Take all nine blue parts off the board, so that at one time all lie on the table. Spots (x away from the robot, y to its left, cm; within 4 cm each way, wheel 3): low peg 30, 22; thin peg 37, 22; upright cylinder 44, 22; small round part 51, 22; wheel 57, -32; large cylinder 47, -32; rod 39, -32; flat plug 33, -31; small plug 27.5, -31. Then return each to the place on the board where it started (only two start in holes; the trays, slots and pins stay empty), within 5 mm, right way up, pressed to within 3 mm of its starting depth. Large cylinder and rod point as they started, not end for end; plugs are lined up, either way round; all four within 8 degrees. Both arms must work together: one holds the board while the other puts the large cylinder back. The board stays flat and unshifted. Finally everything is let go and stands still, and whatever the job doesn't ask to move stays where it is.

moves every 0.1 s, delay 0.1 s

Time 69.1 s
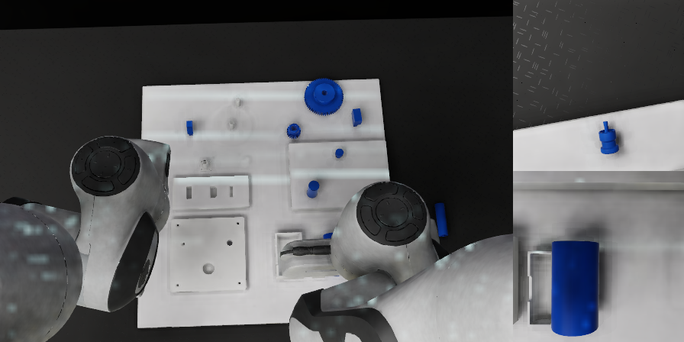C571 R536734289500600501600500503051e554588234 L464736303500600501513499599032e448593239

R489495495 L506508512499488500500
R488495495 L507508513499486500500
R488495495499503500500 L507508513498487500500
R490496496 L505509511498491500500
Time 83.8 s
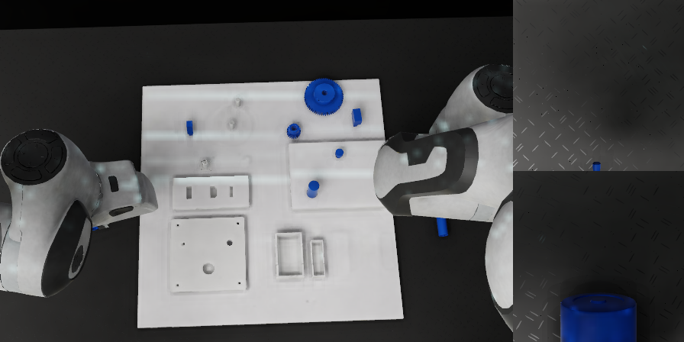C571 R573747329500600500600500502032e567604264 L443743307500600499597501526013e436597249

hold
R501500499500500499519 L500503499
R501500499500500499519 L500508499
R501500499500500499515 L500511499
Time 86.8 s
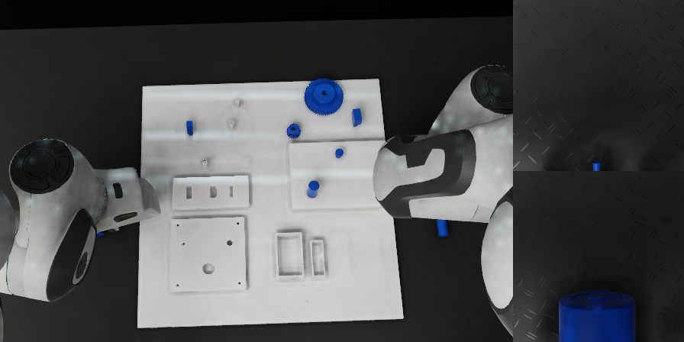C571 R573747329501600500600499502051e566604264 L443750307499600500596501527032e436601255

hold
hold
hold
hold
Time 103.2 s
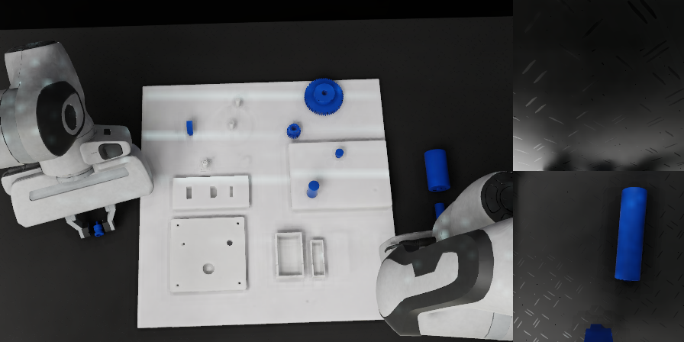C571 R570744295500600500599500512011e566594249 L443749306519571432596500527023e425617269

R503508503 L501498500
R500505502 L501498500
R498501502 L501498500
R497498501 L501498500
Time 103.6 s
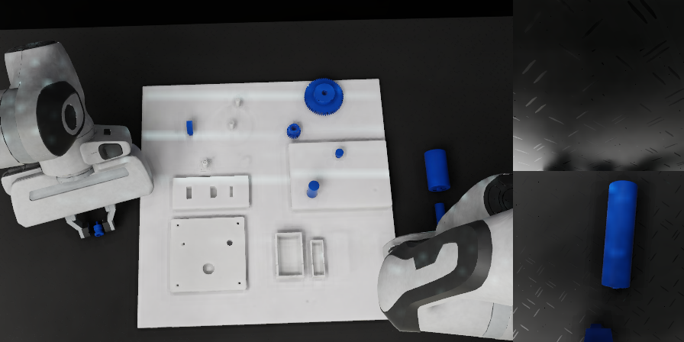C571 R572747296500600500599500511011e567596253 L443749306519571432596500527023e425617269

R498497500 L501498500
R499497499 L501498500
R500497499 L501498500
R500497499 L501498500
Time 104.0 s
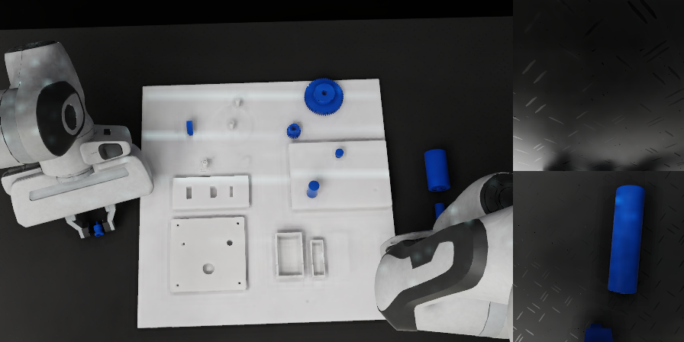C571 R571747296500600501599500512011e566596253 L443749306519571432596500527023e425617269

R500497499 L501498500
R500497499 L501498500
R500497499 L501498500
R500497499 L501498500
R500497499 L501498500
R500497499 L501498500
R500497499 L501498500
R500497499 L501498500
R500497499 L501498500
R500498498 L501498500
R499499497 L501498500
R499499497 L501498500
R499500497 L501498500
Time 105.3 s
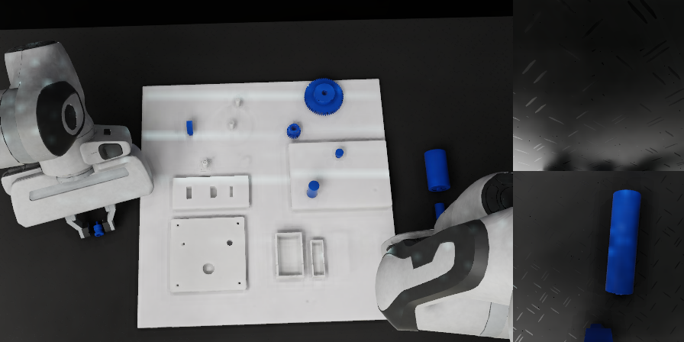C571 R571746296500600501599500512011e566596253 L443749306519571432596500527023e425617269

R500500499 L501498500
L501498500
L501498500
L501498500
R500500501500501500519 L501498500500500500494
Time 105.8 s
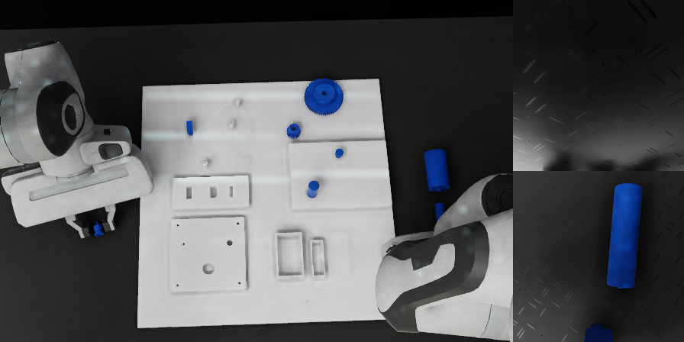C571 R571746295500600501599500512011e566596252 L443749306519571432596500527022e425617269

R500500501500501500519 L501498500500500500494
R500500501500501500515 L502498500500500500490
L501498500500500500493
L501498500500500500493
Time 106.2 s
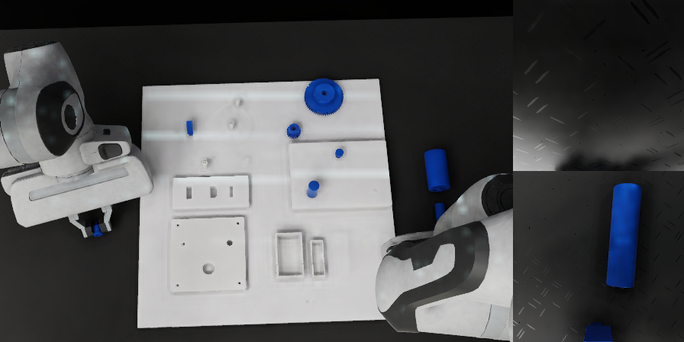C571 R571746295500600501599500511030e566595252 L443749306519571432596500527012e425617269

L501498500500500500495
L501498500500500500504
L501498500
L501498500
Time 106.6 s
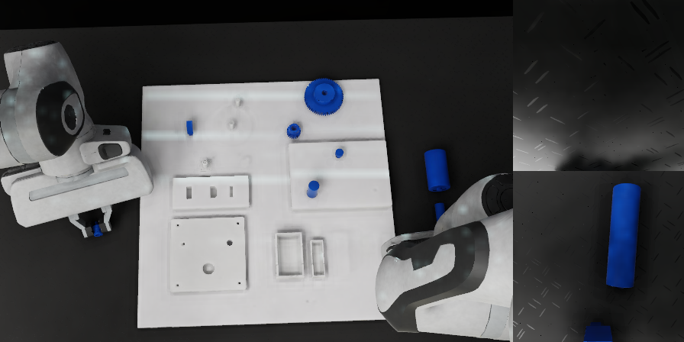C571 R571746295500600501599500511030e566595252 L443749306519571432596500527012e425617269

L501498500
L501498500
L501498500
L501498500
L500498500
L500498500
L500498500
L500498500
L500498500
L500498500
L500498500
L500498500
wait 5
L500491498
L500482497
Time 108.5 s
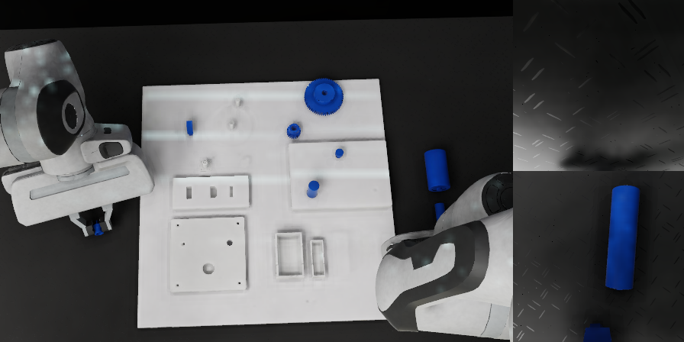C571 R571746296500600501599500510030e566595252 L443749306519571432596500527012e426616269

L499474490500499501500
L498468482501497503500
L497474482502492508500
L497482484502487513500
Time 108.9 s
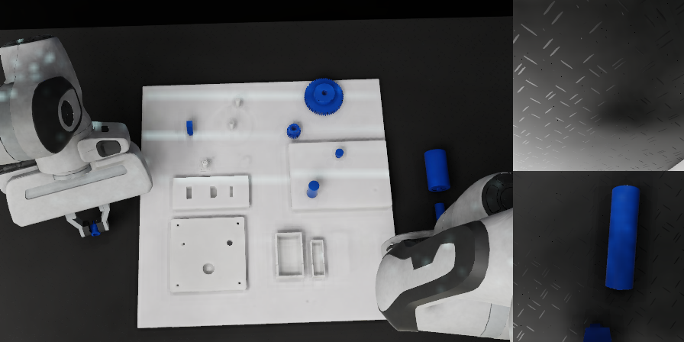C571 R571746296500600501599500510030e566595252 L443743304518571432596502528012e426612265

L498490488504484516500
L498497492505483518500
L498501494505483519500
L498501494505482519500
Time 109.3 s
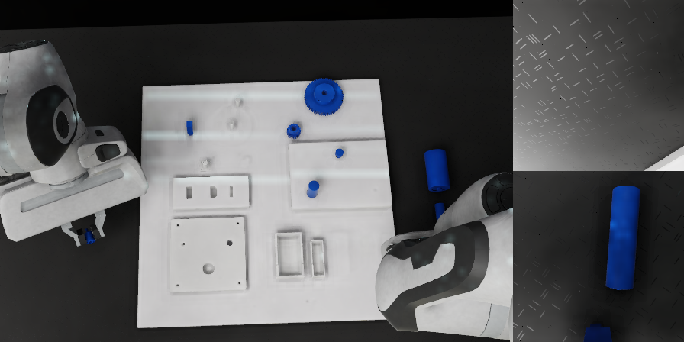C571 R571746296500600501599500511030e566595252 L442739300517574435589517543012e428606260

L498501495505482519500
L498500496505482519500
L498499496506483519500
L497499496506483519500
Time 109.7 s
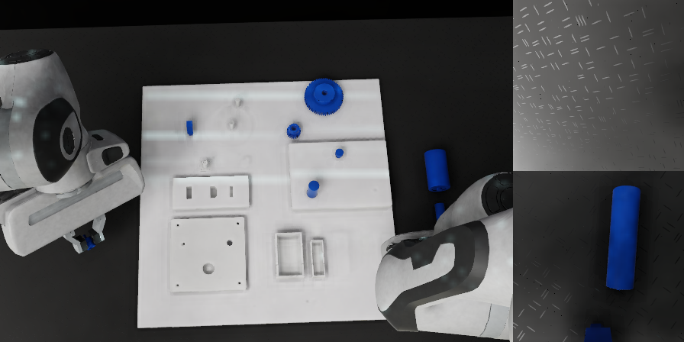C571 R571746296500600501599500511030e566595252 L442739299513578439574533558012e431603257

L497499495506483519500
L496499495506483519500
L495499495505484520500
L494499496505484520500
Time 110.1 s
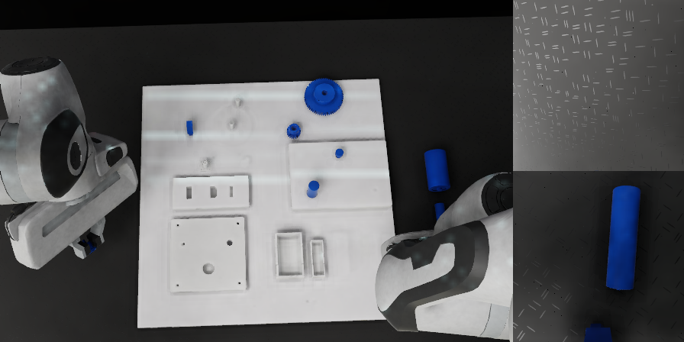C571 R571746296500600501599500511030e566595252 L443738297509582443554544572012e434600254

L493499496505485521500
L493499497506485521500
L493500496506485521500
L494499496506485520500
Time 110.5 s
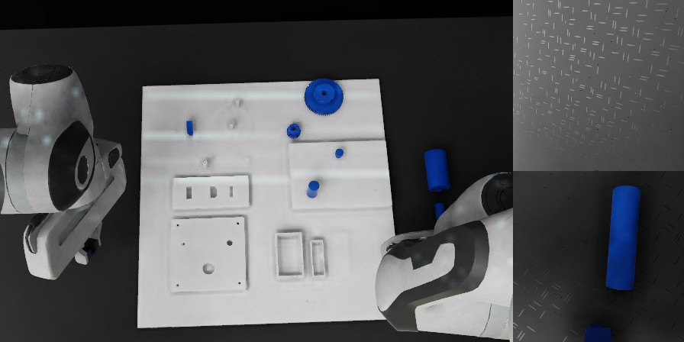C571 R571746296500600501599500511030e566595252 L443738295502584446530551580012e437599251

L494499496505485520500
L494499497505485520500
L493499497505486520500
L494500497506486520500
